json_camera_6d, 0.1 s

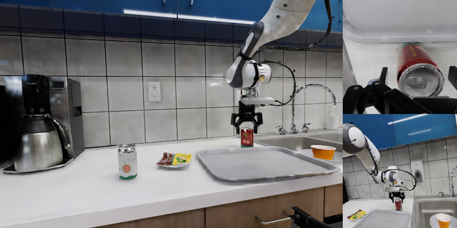R 369 99 815, 3 100 5, -100 3 -9, 88. Camera 234, -3 -100 -6
{"arm": {"position": [0.369, 0.099, 0.815], "rotation": [0.094, 0.052, -0.994, -0.995, 0.035, -0.092], "gripper": 0.088}}

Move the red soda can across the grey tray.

{"arm": {"position": [0.369, 0.097, 0.816], "rotation": [0.095, 0.050, -0.994, -0.995, 0.036, -0.094], "gripper": 0.084}}
